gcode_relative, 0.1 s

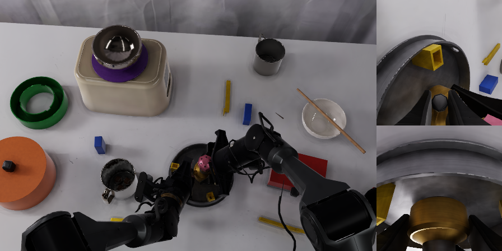R 341 -16 29, -3 52 -85, -100 -8 -1, 56. L 319 32 49, 73 -21 -66, 62 -22 75, 15. Camera 5 6 981, 43 3 -90, 7 -100 0

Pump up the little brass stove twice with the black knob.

T1 G91 G1 X0.2 Y-0.4 Z0.0 A0.0 B0.0 C0.0 S15.6
T2 G91 G1 X0.8 Y-2.4 Z-1.3 A0.0 B0.0 C0.0 S0.0
